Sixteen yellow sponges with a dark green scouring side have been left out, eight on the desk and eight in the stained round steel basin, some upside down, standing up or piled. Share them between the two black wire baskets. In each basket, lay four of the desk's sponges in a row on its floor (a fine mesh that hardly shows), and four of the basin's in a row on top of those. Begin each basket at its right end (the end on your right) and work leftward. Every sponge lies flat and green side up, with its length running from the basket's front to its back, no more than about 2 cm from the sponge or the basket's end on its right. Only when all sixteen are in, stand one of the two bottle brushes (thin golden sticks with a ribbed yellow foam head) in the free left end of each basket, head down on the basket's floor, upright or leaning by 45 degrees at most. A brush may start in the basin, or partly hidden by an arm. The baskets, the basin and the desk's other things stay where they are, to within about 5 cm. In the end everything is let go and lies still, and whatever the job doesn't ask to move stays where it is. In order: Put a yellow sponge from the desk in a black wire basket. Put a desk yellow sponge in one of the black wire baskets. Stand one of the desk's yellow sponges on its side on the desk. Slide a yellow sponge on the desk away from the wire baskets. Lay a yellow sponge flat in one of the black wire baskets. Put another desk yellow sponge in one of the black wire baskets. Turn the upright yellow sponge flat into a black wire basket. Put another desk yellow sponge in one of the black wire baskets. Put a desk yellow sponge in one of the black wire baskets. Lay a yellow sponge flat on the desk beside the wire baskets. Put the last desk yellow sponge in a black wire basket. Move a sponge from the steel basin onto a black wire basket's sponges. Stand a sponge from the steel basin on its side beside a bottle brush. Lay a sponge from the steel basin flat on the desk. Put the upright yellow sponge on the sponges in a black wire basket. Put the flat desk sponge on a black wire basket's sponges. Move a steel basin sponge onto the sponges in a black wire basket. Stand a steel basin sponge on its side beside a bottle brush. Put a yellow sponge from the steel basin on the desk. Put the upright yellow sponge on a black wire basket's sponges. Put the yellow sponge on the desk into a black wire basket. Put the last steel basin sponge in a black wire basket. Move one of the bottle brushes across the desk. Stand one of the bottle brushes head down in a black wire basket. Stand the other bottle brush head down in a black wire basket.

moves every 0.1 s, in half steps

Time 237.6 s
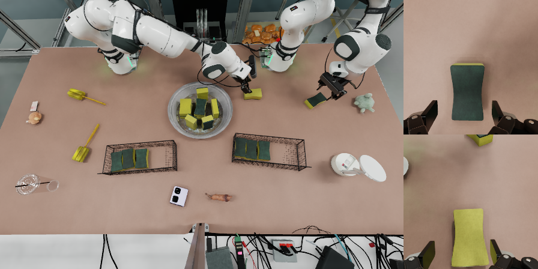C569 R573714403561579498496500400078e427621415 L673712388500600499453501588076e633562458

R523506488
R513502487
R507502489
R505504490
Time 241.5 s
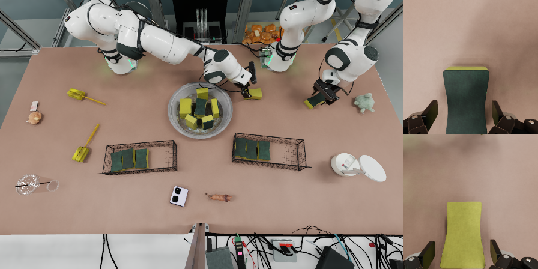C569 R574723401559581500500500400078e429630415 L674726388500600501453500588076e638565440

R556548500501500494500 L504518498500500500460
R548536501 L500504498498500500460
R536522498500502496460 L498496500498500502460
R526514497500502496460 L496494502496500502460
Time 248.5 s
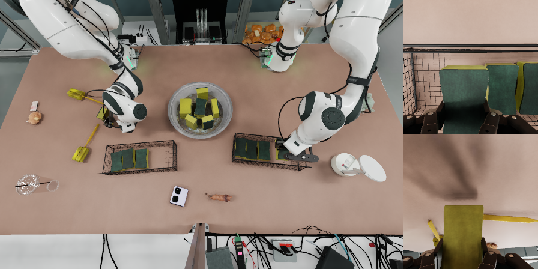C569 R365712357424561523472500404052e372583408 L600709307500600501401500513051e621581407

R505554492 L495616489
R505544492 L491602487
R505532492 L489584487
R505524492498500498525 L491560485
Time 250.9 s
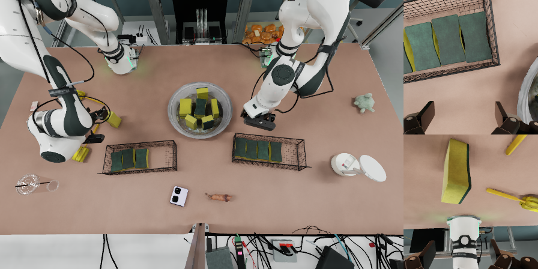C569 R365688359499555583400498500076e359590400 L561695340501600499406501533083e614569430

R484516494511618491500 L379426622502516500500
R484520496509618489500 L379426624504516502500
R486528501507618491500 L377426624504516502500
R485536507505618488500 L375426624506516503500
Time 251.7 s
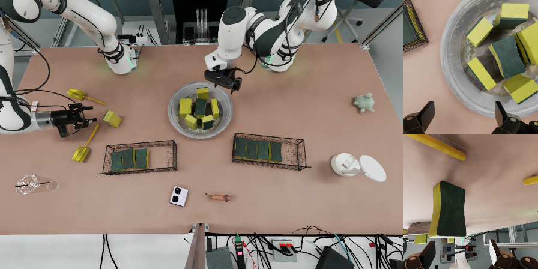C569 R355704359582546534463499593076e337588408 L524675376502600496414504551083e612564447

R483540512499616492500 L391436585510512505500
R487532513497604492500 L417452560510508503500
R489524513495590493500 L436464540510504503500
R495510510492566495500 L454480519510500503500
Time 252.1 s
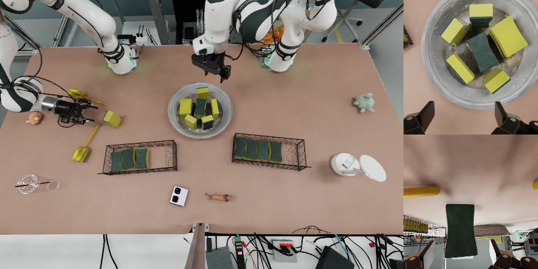C569 R351713361590543490512496599076e334584415 L514669385501600495417503555083e611564448

R497498506492548497500 L463490508510498501500
R500486496492530499500 L472496503512498501500
R501480490490518501500 L474496503512498501500
R499478486490512503500 L474498503510500501500
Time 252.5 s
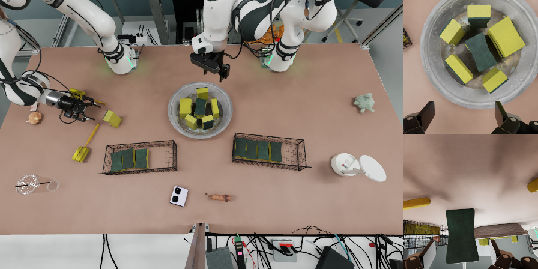C569 R351715363588542479525495597076e333582418 L513668385501600495417503555083e610564448

R499478486490510503500 L474498503510500501500
R499478486490508501500 L474496503510500501500
R501478488490508501500 L474496501510498503500
R501482490490506501500 L476494502508498503500
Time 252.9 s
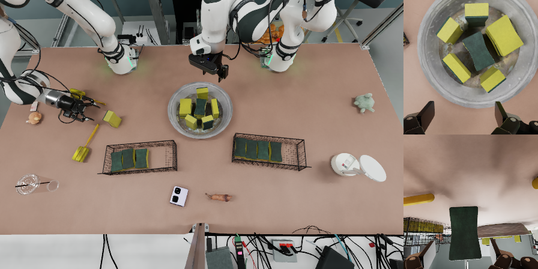C569 R351714362587542476528497596076e334581419 L512668386501600498417502555083e609565446

R500486496494504501500 L482494500506498503500
R500492498 L492494501
L498496502
L504496500
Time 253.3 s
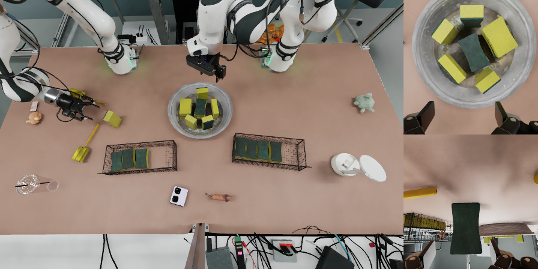C569 R351712362587542474529500596076e335579421 L509668386500600501416500555083e608566444

R500504498 L506498501
R500504498 L508498501
R500504498 L508498501
R498504498 L508498501
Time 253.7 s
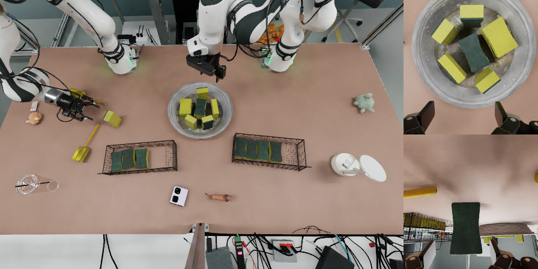C569 R351712362587542474529500596076e335579421 L509668386500600501416500555083e608566444

R498504498 L508498501
R498504500 L506498503
R498504500 L506498503
R498504500 L506498503
R498504500 L506498503
R498504500 L506498501
R498504500 L506500501
R498504498 L506500501
R498504498 L504502500
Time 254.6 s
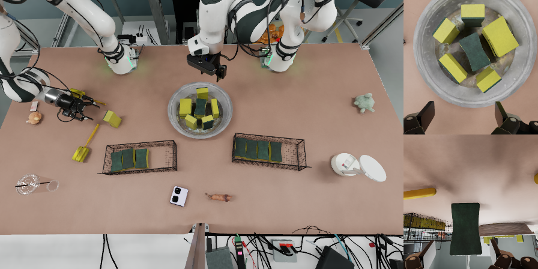C569 R351712362587542474529500596076e334580421 L510668386501600500416500555083e608565445

hold
hold
hold
hold
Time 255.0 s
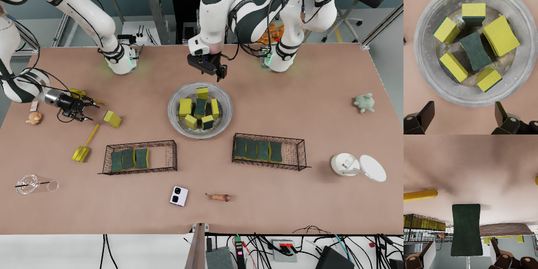C569 R351713361587542474529500596076e334580420 L510668386501600500416501555083e609565445

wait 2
R517504494 L489514491500496502494
R533512487 L480528484500492502494
R563526478 L465568472500478502495
R587540473 L452604461500466500500
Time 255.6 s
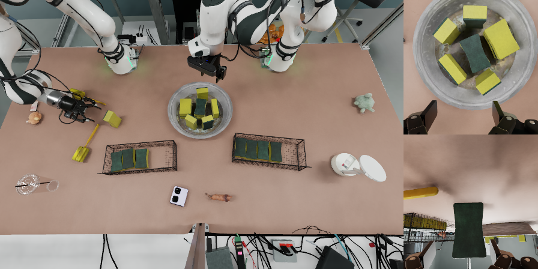C569 R355714359587541473530500596076e335581419 L509670385499600500413499549078e607566443

R591544477 L439646446500456498500
R586542485 L430674435500450496500
R563532494 L426668436500454496500
R540522500 L426654438500458498500
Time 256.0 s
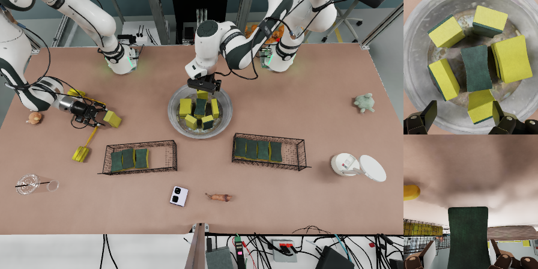C569 R366719355588541475528499596076e337583414 L503691379499600501404498527078e600572431

R522510504500502502460 L435614449498470498500
R509504507500502502460 L448582458496478496500
R507500509500502504460 L465546470494488495500
R505500511500502504460 L476524477492494495500
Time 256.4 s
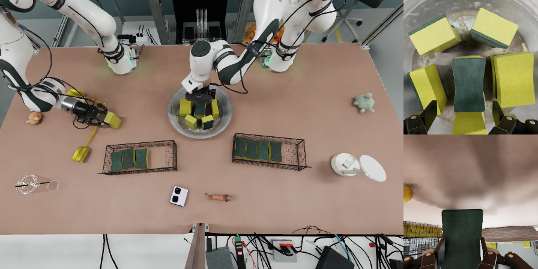C569 R368720355588541474528499596051e337584413 L498702375498600503401498515078e593579422

R505498511500502504460 L484514482492498495500
R505498511500500504460 L489514485492500495500
R507488515500500504460 L491514485492500495500
R508478519 L493516485492500495500
R521452508501488512490 L493516487492500495500
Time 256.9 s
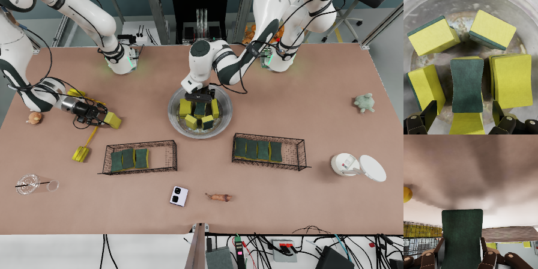C569 R368720355587541474528499596051e338583414 L498702375498600503401498514078e593580422

R534424499504476522490 L493516487492500495500
R561404476506454541490 L493514489494502495500
R583396456508436557490 L491512493
R601398434503422573490 L493512493
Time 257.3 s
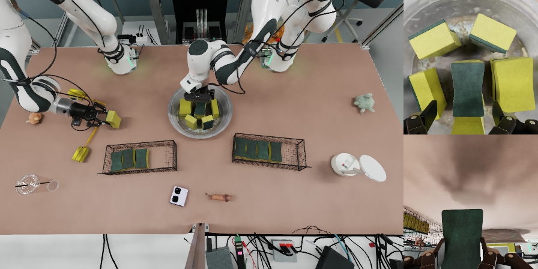C569 R375710351583555495506501600051e347577419 L497703374500600499401500515078e592580422

R610408423496414580490 L494508495
R609426417486414581490 L498504498
R601444414478414576490
R594464409469414571490 L504496502
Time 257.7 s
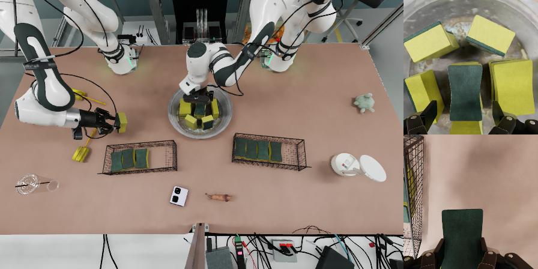C569 R393697339550584522459501591051e361572423 L496704373500600500401500515078e591581421

R588476405461414566490 L506494503
R589492397454414560490 L506496503
R594504391448414555490 L506496503
R600518384443416546490 L506496503
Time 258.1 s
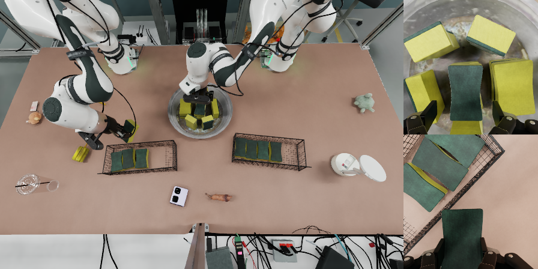C569 R407695326512598513421502562051e370574420 L496704373500600500401500515078e591581421

R605528378440414540490 L504496502
R607534382434416531490 L504494502
R604536388433414525490 L504494502
R590532407440424516490 L504494502
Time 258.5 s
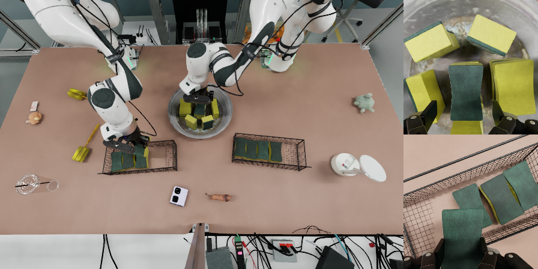C569 R425700309498598480403502522051e377579414 L496704373500600500401500515078e591581421

R572528427447432511490 L504494502
R543518450459448508490 L504496502
R525508470471462505490 L504496502
R512498485481476504490 L502498502
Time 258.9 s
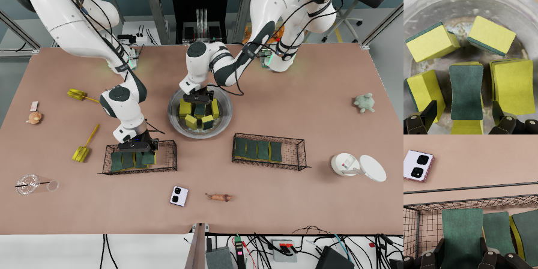C569 R433704301503592462400502497051e381583410 L497703373500600500401500515078e591581421

R505490494489486505490 L502500504
R502488500493492505490 L502502504
R500488502496494504490 L502502504
R500488502496496504490 L502502504
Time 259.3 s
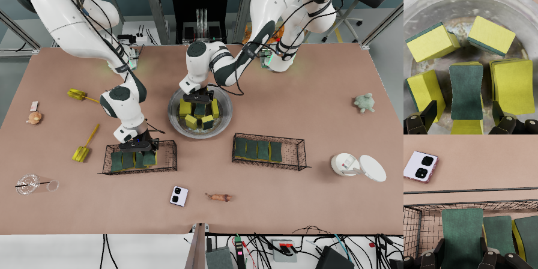C569 R433704300504592460400502494051e381583410 L497703373500600500401500515078e591581422

R498488502496496504490 L502502504
R498490502496496504490 L504502502
R500490504
R498490504
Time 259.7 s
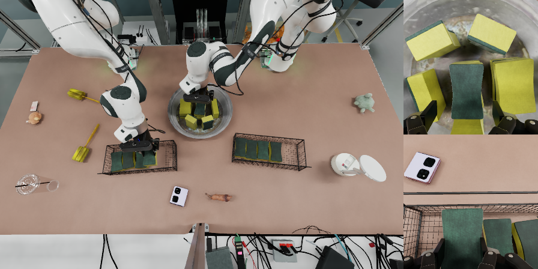C569 R434704300503591458400500492051e382583410 L497704374501600500401501515078e591581422

R497492506
R495496506
R495500506
R498502504
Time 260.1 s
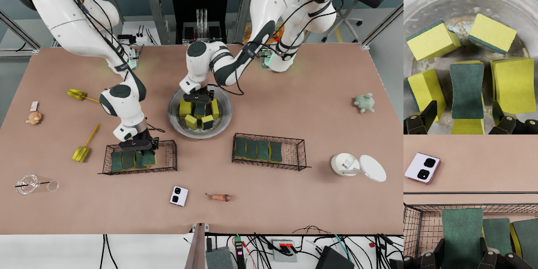C569 R433703300503591458400499492051e381582411 L497703374501600500401501515078e591581422

hold
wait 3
L496502502
R507514495 L492516497
R509528491 L488530495
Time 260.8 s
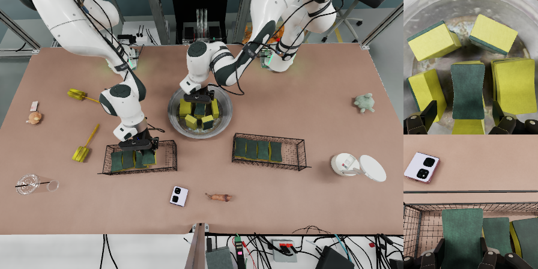C569 R433703301503591458400499492051e382582411 L497704374501600500401501515078e591581421

R511558493 L488554495
R513588493 L487578493
R511604491 L487586489
R509608491 L489586487
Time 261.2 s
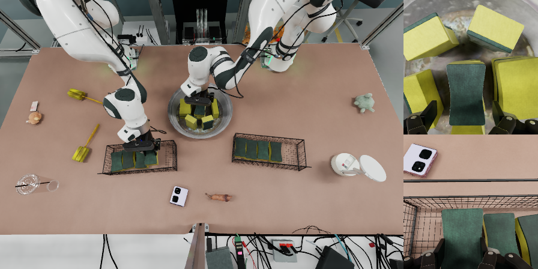C569 R433712302503591458400500493051e384585408 L497711374500600501401500516078e590583420

R503592486 L489570487
R500574480 L489552489
R502550478 L489532489496498498460
R504536478 L489520489496498498460
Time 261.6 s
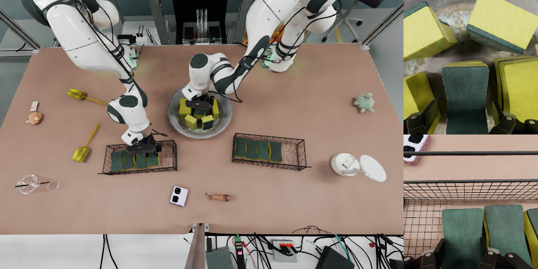C569 R432722302503591459400500492051e386590404 L497716374500600502401499516069e588586417

R506522483 L491514489496498498460
R508514485 L491514489496498498460
R507510487498502500514 L491512489496498498460
R507510489498502500513 L493512491496498498460
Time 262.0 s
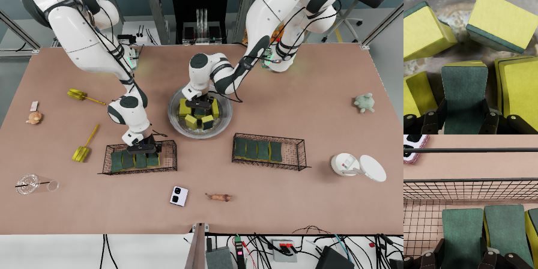C569 R432723302503591459400500493053e387591404 L497716374500600502401499516050e588586417

R511510489498500500513 L497502494496498498460
R515510489500500500509 L500490496
R511498495 L502458496
R506486499 L502428498
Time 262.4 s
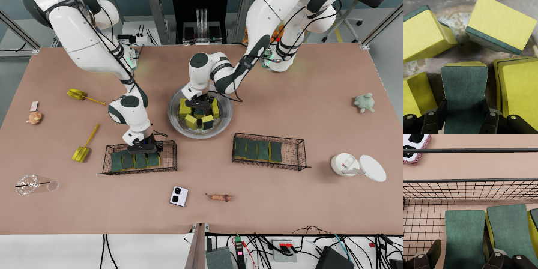C569 R433723302503591458400500493064e387590404 L497714374499600501401499516050e589585418

R509456509 L509394495
R514426520 L515370495
R529400555 L537372476502496500490
R537384590504504502500 L555382455504496504490
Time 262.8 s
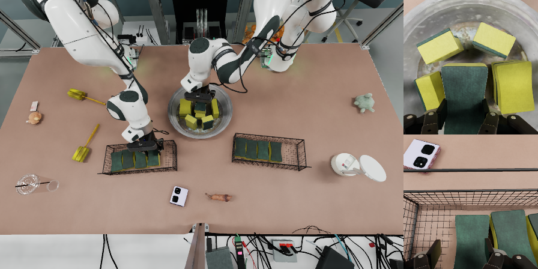C569 R436714303504590456400501492064e386586409 L499697371499600498401500516050e594578423

R551398632506506503524 L584424426505498507490
R560418661508508503524 L606460408507498509490
R566454676508508503523 L614502391507498509490
R568484676508508503511 L609528381507496511490
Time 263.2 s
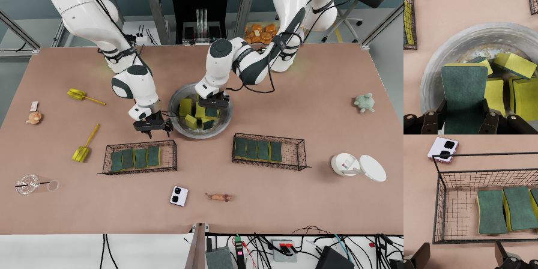C569 R448701324504590457400502495088e386576423 L515689355496600499401496515050e603574425

R567504666506508505500 L605540378507496513490
R570514656506508505500 L603542380507498515490
R571514652506506505500 L601544380507498515490
R571510650504506504500 L599546377505498515490
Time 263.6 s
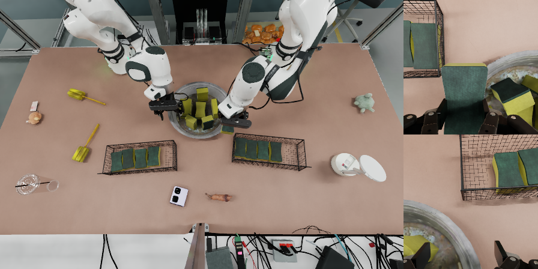C569 R460704349502592460400502498088e388572432 L535694337491600500401491514050e608574420

R567506648502506504500 L597546377505498515490
R565502647502506504500 L591546377504498517490
R555498630502506504500 L576540389505498515490
R545496611500504504500 L561534398505498515490
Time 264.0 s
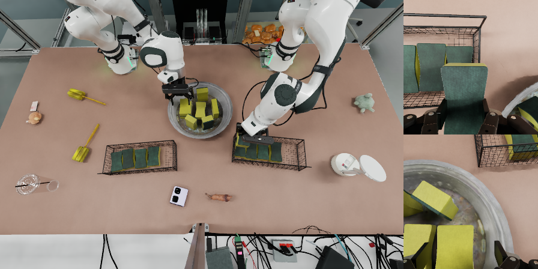C569 R471705371501592461400501500088e390571437 L553699322486599501402486513050e614577414

R528494577 L534526421505498513490
R515494552 L514522441505500511490
R504494524 L494516461503500508490
R497494510 L483512474503500506490
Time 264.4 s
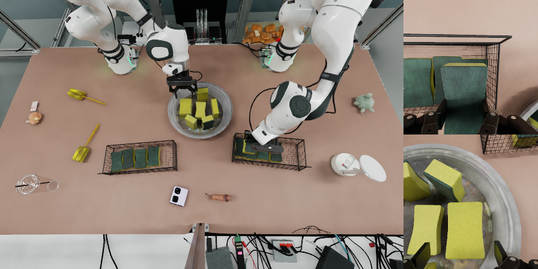C569 R475706379501592462400501501088e391571440 L559701315483599501402483513050e616579410

R496494502 L478510482504500504490
R496492502 L478510482504500504490
R496492502 L478510484504500504490
R496492502 L480510484504500504490
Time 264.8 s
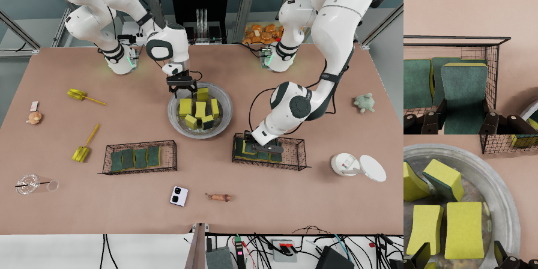C569 R475706380500592461400501501088e391570440 L558701315483598501402483513050e616580409

R498492502 L482510484
R500494502 L487508487
L495504491
L500500496
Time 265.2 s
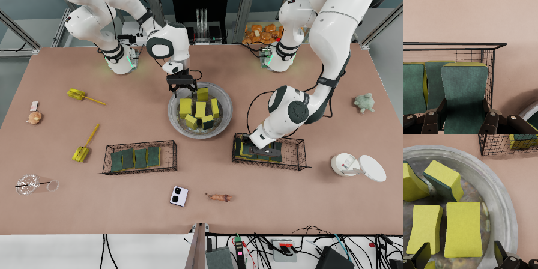C569 R474705380499592461400500501088e390570441 L556702313481598502403481513050e615582407

L504496500
L504494502
L504494504
L504496504
L503496506
L503496506
L503496506
L503496506
L503496506
L503496506
L503496506
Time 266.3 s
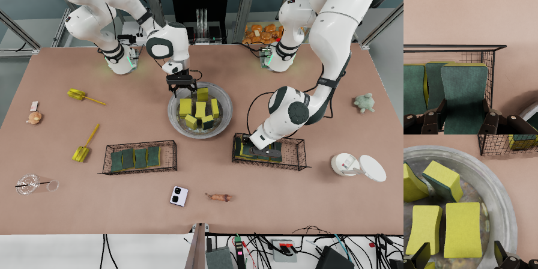C569 R474704380499592461400500502088e390570441 L556702312481598503403481513050e615582407

L503498506
L503500506
L502502504
hold
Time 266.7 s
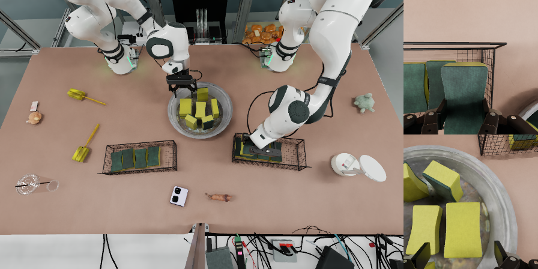C569 R474704380499592461400500501088e390570441 L557702313482598503403481513050e615582407

hold
hold
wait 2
R507516491496500500500 L494512495500500498490
R512532481492500499500 L491526493500500496490
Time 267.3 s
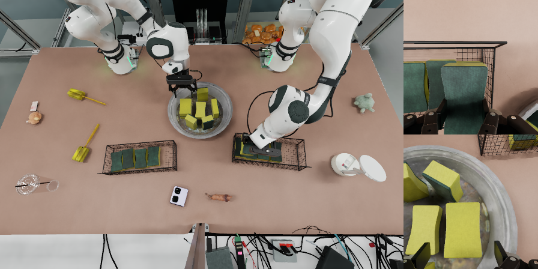C569 R474705380499592460400500501088e391571440 L557702313482598503403481513050e615582407

R513554471484500500500 L482546496501500490490
R514574463480498500500 L478568498501500486490
R514578461484498498500 L474576495499500486490
R516572465490498499500 L475576487497500488490
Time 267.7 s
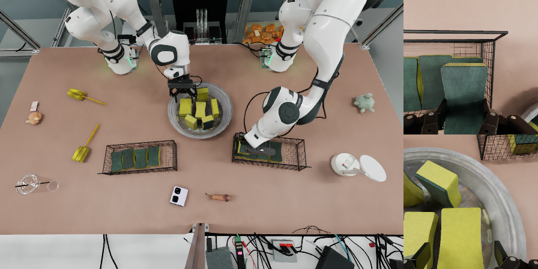C569 R474714375499588452400499501088e396574435 L554708317485599505402485513050e612583406

R517552474494498499500 L480560480497498492490
R516532480 L489546475497498494490
R513514487496498498460 L497530472496498496490
R511502495496498498460 L499520472494498495490
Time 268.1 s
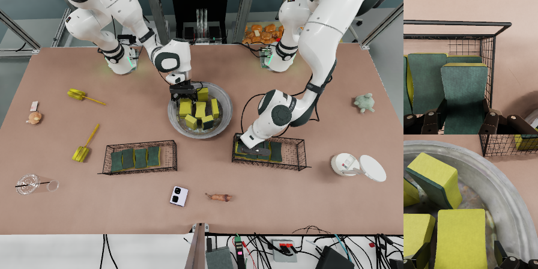C569 R475720373498587452400499502079e400578432 L552713317486599505402485513050e611586404

R506496497496498498460 L499516472494500495515
R504496498496498498460 L498514476496500496515
R502496498496498500460 L498514478497500494515
R502494500496498500460 L498514478497500494509
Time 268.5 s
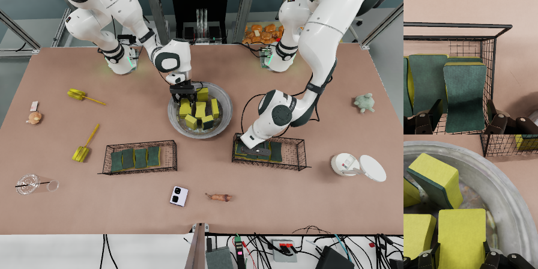C569 R475719373499587451400499501056e400578432 L553713317486599505402485513064e611586404

R498484504496498500460 L500504484497500494500
R493472505 L501496490497500494500
R493442505 L489472511503498494500
R491410505 L479448532507496493500
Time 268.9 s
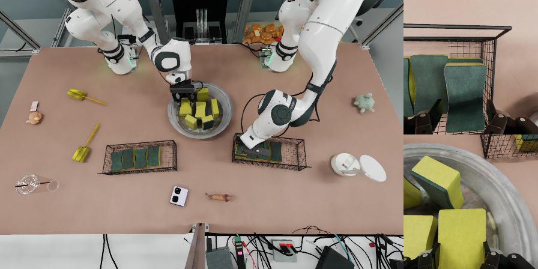C569 R476717372500587451400500501056e399577433 L552712317487599505402486512064e610585405

R489380509 L458436572517492490500
R483360512 L441428603525490489500
R463376506506504503490 L424442629531486487500
R444398500512510503490 L415456642535484488500
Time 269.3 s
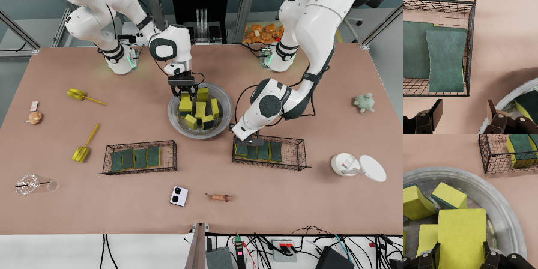C569 R477701372500588452400501503056e392571439 L544703332493598516401491506064e608581410

R412444479526520501490 L407482643537484490500
R392482459536530500490 L401500639539482492500
R362508450547540495490 L404516633539482492500
R347518446553546491490 L402530629541482494500
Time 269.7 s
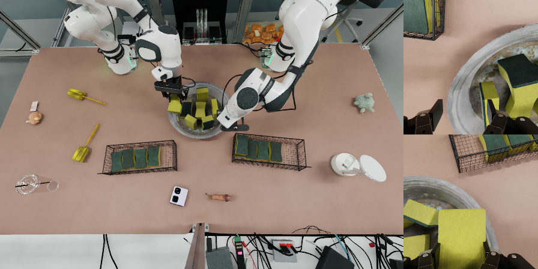C569 R462698365494595470402501521056e385568441 L531702355496594533400497497064e603581413

R334520457554548485490 L412538614537484496500
R328514468554550481490 L420542598532486497500
R325510484553550475490 L440534570526488499500
R326508494551550471490 L455522548520490498500
